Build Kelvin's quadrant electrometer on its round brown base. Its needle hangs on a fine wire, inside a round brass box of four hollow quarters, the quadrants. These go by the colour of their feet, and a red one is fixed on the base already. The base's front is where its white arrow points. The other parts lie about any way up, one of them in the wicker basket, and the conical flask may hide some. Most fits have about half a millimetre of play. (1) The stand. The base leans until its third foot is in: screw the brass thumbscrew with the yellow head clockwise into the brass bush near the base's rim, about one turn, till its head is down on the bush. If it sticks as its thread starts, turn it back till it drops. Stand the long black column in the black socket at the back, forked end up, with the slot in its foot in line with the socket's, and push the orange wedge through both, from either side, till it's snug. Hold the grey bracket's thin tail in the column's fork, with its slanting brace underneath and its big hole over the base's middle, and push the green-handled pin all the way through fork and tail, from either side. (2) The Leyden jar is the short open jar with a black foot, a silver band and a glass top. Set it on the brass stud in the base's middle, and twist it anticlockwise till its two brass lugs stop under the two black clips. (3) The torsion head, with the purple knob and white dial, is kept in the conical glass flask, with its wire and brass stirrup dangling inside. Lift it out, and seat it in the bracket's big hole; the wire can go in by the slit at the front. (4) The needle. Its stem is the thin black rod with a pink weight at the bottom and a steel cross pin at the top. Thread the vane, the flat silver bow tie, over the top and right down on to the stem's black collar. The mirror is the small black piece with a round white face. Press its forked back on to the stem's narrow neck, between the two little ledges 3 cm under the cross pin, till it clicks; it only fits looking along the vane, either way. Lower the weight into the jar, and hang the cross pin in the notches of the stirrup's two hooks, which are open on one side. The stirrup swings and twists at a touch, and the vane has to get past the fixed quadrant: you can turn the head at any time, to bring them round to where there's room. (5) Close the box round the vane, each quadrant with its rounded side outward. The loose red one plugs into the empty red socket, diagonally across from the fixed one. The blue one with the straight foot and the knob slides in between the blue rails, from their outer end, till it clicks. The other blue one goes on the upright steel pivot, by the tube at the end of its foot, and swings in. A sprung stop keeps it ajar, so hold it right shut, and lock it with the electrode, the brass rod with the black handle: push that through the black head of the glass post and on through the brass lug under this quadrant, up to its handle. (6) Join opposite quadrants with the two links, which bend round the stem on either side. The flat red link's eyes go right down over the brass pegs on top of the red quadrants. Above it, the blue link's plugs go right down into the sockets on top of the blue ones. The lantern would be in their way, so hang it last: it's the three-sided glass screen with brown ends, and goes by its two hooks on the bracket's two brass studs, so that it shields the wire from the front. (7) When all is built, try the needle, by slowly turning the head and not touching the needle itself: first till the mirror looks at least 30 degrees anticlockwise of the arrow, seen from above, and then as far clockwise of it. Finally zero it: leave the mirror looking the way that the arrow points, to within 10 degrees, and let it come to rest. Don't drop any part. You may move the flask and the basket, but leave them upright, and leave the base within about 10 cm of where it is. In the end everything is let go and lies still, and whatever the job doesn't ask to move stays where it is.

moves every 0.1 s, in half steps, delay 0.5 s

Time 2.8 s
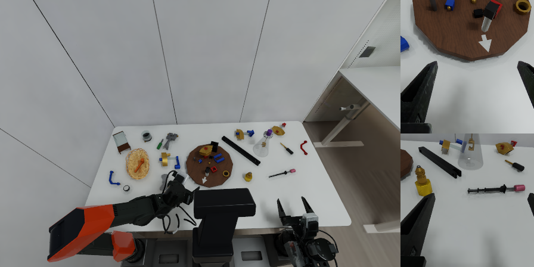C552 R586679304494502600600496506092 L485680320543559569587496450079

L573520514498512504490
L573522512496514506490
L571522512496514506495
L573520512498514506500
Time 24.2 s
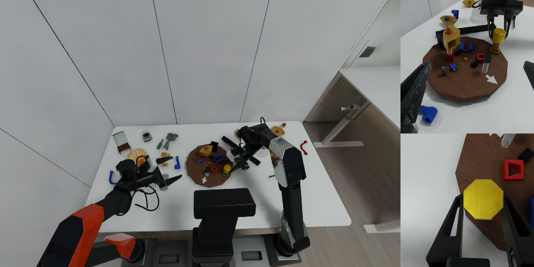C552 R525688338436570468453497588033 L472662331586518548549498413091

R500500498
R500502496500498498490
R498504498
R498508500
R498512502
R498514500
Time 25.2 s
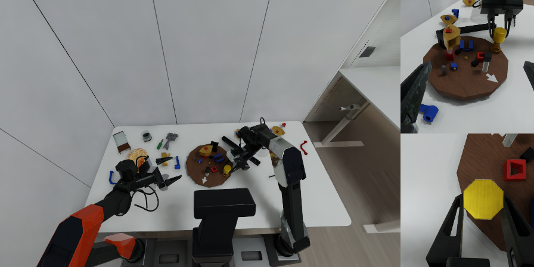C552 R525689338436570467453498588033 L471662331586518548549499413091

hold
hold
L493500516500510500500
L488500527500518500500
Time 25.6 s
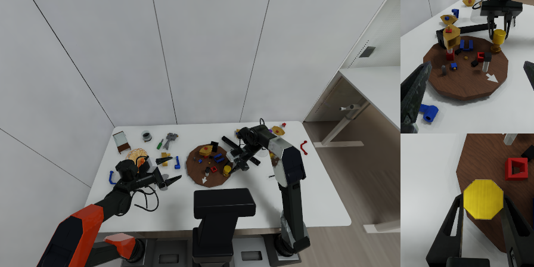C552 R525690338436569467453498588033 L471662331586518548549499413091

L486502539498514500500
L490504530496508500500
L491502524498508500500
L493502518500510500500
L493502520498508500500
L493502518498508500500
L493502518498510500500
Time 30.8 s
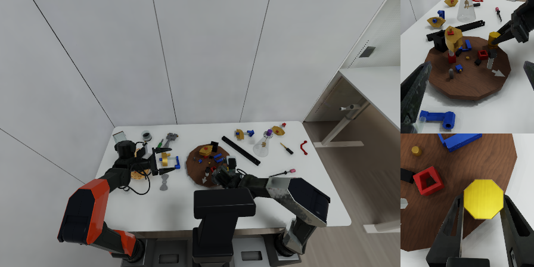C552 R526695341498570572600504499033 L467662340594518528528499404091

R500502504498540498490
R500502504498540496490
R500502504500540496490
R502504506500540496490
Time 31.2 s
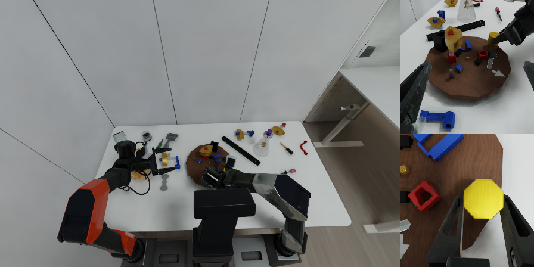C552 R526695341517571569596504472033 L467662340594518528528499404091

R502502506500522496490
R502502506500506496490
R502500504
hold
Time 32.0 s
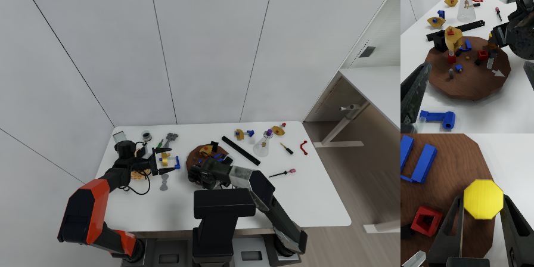C552 R527695341543572555577503436033 L467662340594518528528499404091

hold
hold
hold
hold
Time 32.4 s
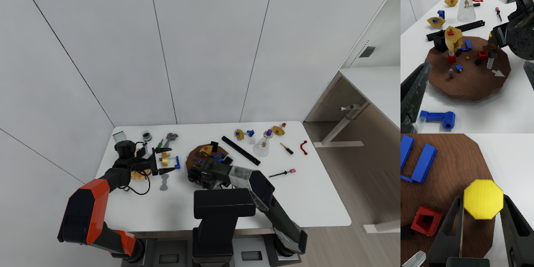C552 R527695341544572555576502436033 L467662340594518528528499404091

hold
R502500502502500500514
R502500502502500500514
R498500500500484500512
R493504488494466500500
R497496486498460500500
R499488486500460502500
R501488486500458502500
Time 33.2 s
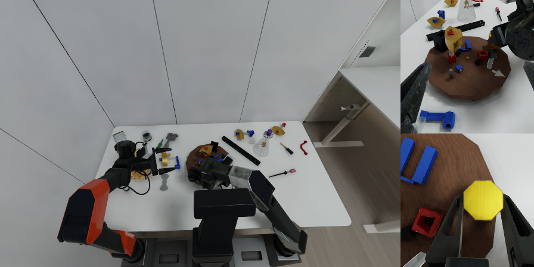C552 R527695342544570556576504435039 L467662340594518528528499404091

R501488488500460504500
R501490486498460504500
R501490488498460504500
R503492490498460504500
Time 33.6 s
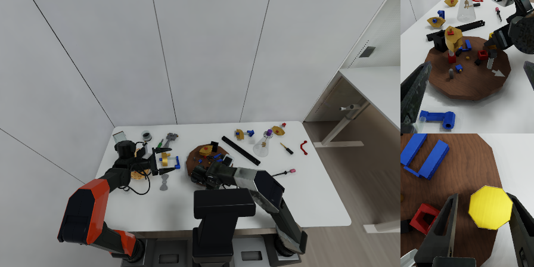C552 R526696343534569564587502451045 L467662340594518528528499404091

R503494490498460504500
R503494490500460504500
R503494490500460502500
R503494490500460502500
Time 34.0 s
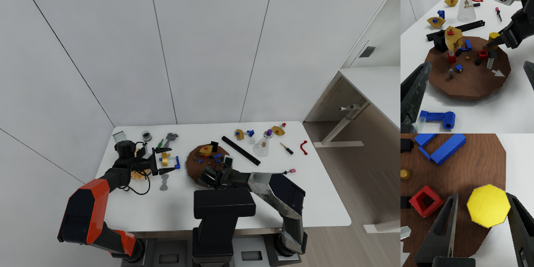C552 R525695343516569571597501477045 L467662340594518528528499404091

R500496492500458502500
R502496492500458502500
R502498492500460502500
R504498494500462500500
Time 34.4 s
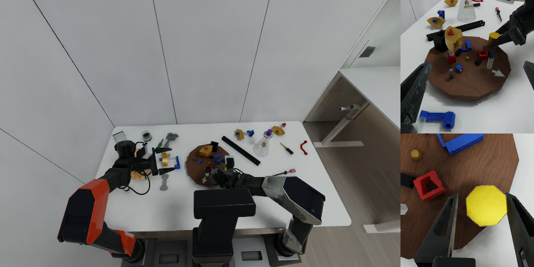C552 R525695343498569572600501501045 L467662340594518528528499404091

R502498494500460500500
R502498494500460500500
R504500494500460500500
R502500494500460500500
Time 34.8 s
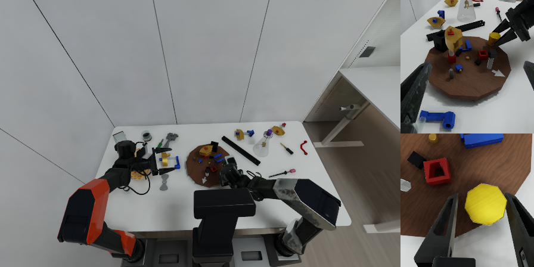C552 R524695342476569569595501532045 L467662340594518528528499404091

R504500494500462500500
R502502494500462500500
R502502494500460500500
R502504496498460498500
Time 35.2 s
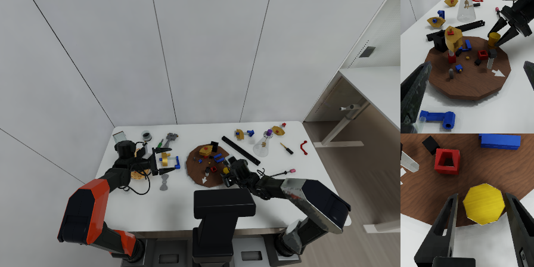C552 R524695341458569560582501557045 L467662340594518528528499404091

R502504498500462498500
R500504498498460500500
R498506496498460500500
R500506498498462498500
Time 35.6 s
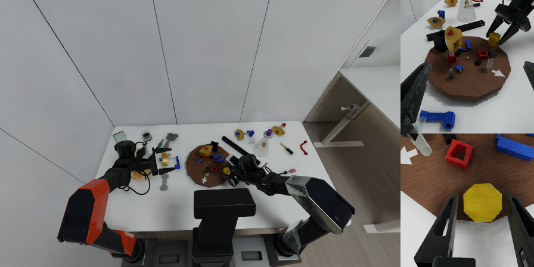C552 R524694341444568547564500577045 L467662340594518528528499404091

R498508496498460498500
R498508496496460500500
R498510496496460500500
R498510496496460500500
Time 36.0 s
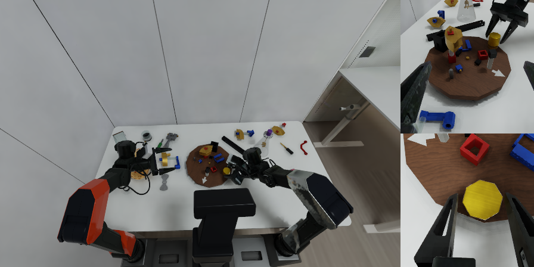C552 R524693340434568531540498592045 L467662340594518528528499404091

R496510496494460500500
R494510498494476500500
R494510498494492502500
R494506492496496502500
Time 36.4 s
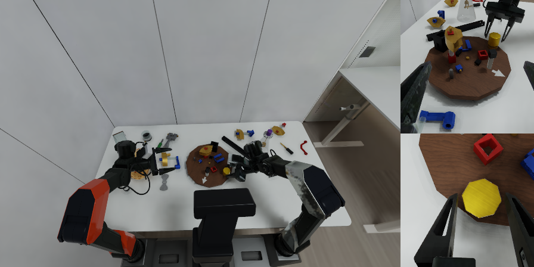C552 R524693340429569515517496598045 L467662340594518528528499404091

R494502492
R494500492
R494500492
R494500492
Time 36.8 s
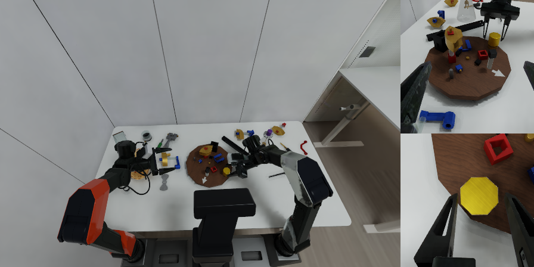C552 R525694340429570499495497600045 L467662340594518528528499404091

R496500494
R498500496
hold
hold
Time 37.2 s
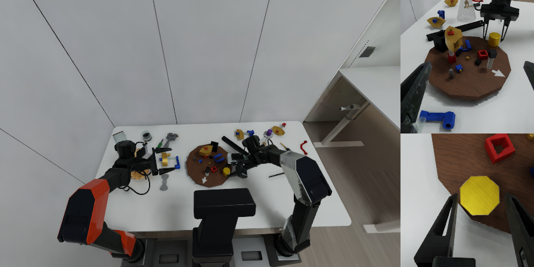C552 R525695340429570498495498600045 L467662340594518528528499404091

hold
R498500500500498500460
R500500500500500500460
R500500500500500500468
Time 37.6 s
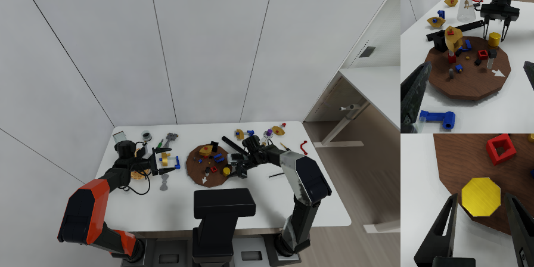C552 R524694339428570497494498600045 L467662340594518528528499404091

R500500500500500500468
R500500500500500500468
R498502502500516500490
R498504502500532500490
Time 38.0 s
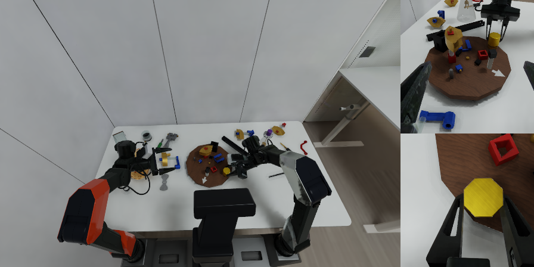C552 R524695339428570496493498600033 L467662340594518528528499404091

R496502500502538500490
R496502500504538500490
R496502500504536500490
R496502502502536500490
R498502502502538500490
R498502502502538500490
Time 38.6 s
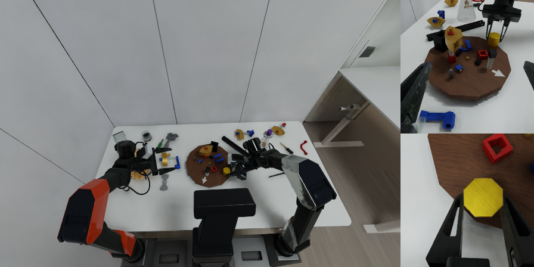C552 R524695339428569506508500600033 L467662340594518528528499404091

R496502502502538500490
R496502502502538500490
R498502502500538500490
R498502502500538500490
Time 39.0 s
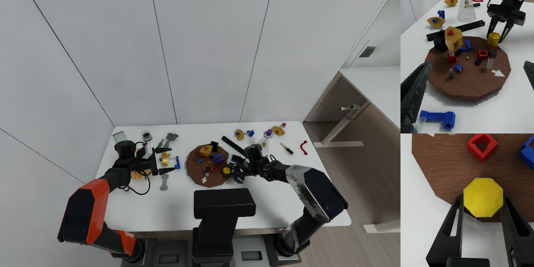C552 R524695340432569525534500594033 L467662340594518528528499404091

R496502502500538500490
R496502502500538500490
R496502502500538502490
R496502502500538502490
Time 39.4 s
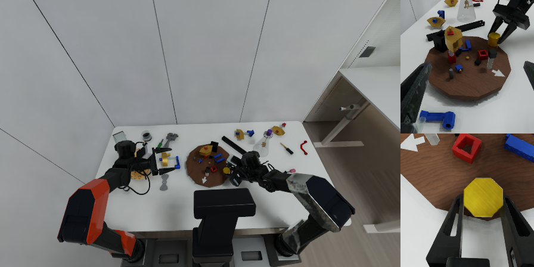C552 R524695340441569543559500581033 L467662340594518528528499404091

R496504502498538500490
R496504502498538500490
R496504502500538500490
R496504502500538500490
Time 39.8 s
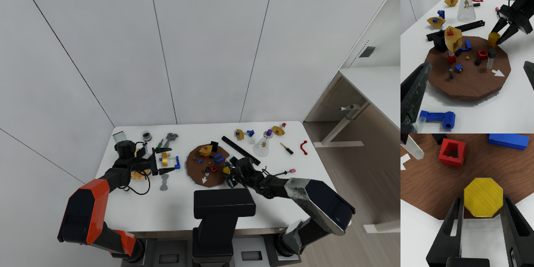C552 R525695341455569557578501562033 L467662340594518528528499404091

R496504502498538500490
R496504502498538500490
R496504504498538500490
R496504504498538500490
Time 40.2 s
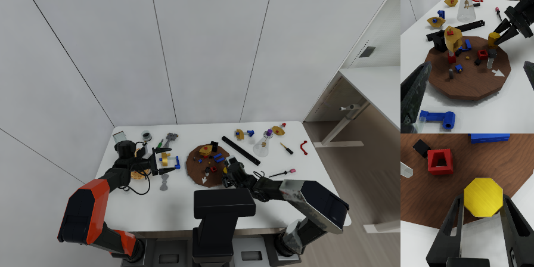C552 R525695341471569567592502538033 L467662340594518528528499404091

R498504502500538498490
R498504502500538498490
R498504502498538498490
R498506504498538498490
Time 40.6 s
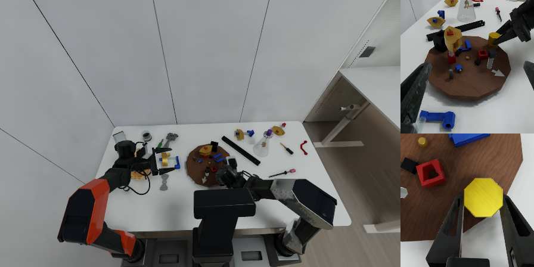C552 R525695341490569571599503512033 L467662340594518528528499404091

R500506504498540498490
R500506504500540498490
R500506504500540498490
R500506504498540498490
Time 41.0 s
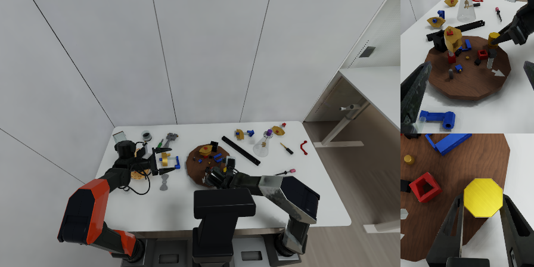C552 R526695341509570571599504484033 L467662340594518528528499404091

R502506504498540498490
R502506504498540498490
R502506506500524498490
R502506506500510498490
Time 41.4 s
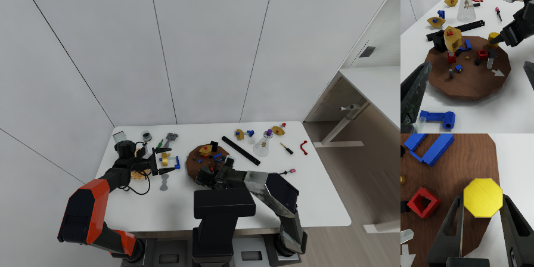C552 R526695341527571565591504458033 L467662340594518528528499404091

R502504504
R504502506
R504502506
R504502504
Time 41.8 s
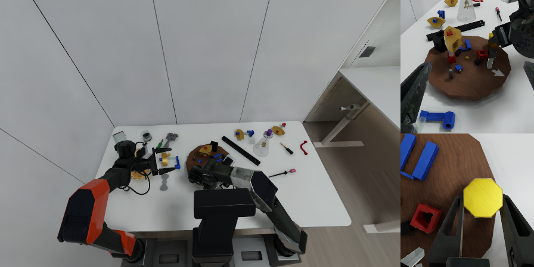C552 R526695341542571556578504437033 L467662340594518528528499404091

R504502504
R504502504
R504502504
R502502504
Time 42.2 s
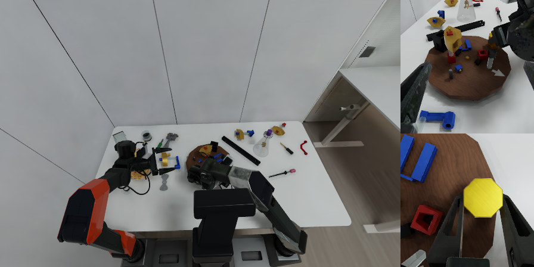C552 R526695341544571555576503435033 L467662340594518528528499404091

R502502504
R502502502
R502502502
R502502504
R502502502
R502502502
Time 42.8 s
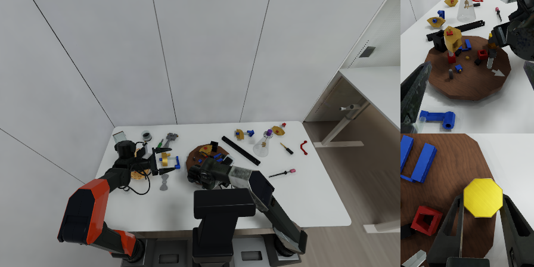C552 R527695341544571555576503435033 L467662340594518528528499404091

R502502504500500498514
R502502502500500498514
R500500504500484498512
R490494497498464496500
R494484492500456498500
R497478490502456504500
R499474488502458506500
R501474490504460506500
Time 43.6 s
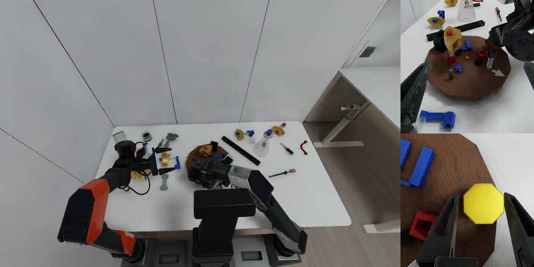C552 R527696342544571555576502435044 L467662340594518528528499404091

R500476492504460506500
R501478490502458506500
R500478492502458506500
R502480492502460506500
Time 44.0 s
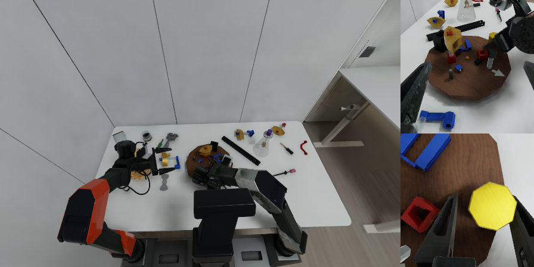C552 R526698343531570564591498458045 L467662340594518528528499404091

R502480494502460506500
R502482494502460504500
R502482494504460504500
R502484494504460504500
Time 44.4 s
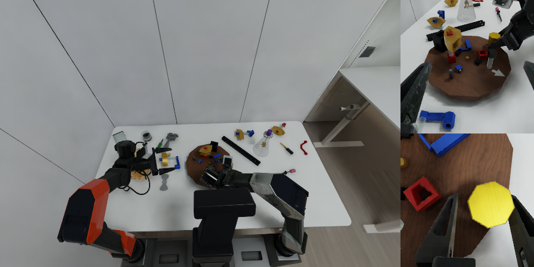C552 R525697343514571570598499482045 L467662340594518528528499404091

R502484496502460502500
R504484496502460502500
R502484498504460504500
R504486496504460502500
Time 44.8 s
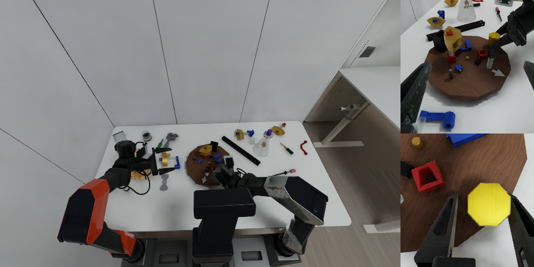C552 R524697342490571570599500514045 L467662340594518528528499404091

R504488498502462502500
R504488498502462502500
R504490498504462500500
R504490498504462500500
